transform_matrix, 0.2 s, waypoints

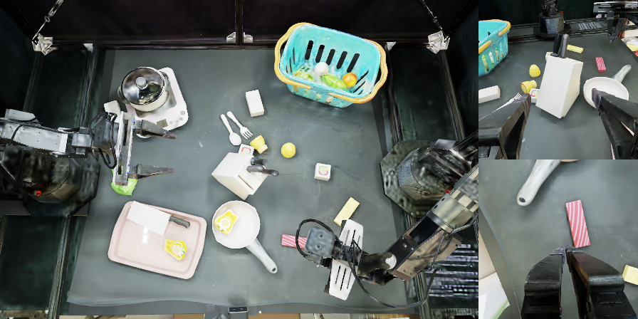R -196 -169 88, 16 47 -87, 94 -35 -1, 0. L 9 149 189, -2 -97 -22, -100 3 -5, 68. Camera -261 -1 903, 33 0 -94, 0 -100 0
right matrix: 0.305 0.938 0.162 -0.196 0.815 -0.346 0.466 -0.169 0.493 -0.010 -0.870 0.088; gripper: 0.000
left matrix: -0.055 -0.998 -0.021 0.009 -0.223 0.033 -0.974 0.149 0.973 -0.049 -0.224 0.189; gripper: 0.068

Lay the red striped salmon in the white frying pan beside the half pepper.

right matrix: 0.294 0.943 0.154 -0.194 0.816 -0.332 0.474 -0.167 0.498 -0.014 -0.867 0.086; gripper: 0.040
left matrix: -0.055 -0.998 -0.021 0.009 -0.222 0.033 -0.974 0.149 0.973 -0.049 -0.224 0.189
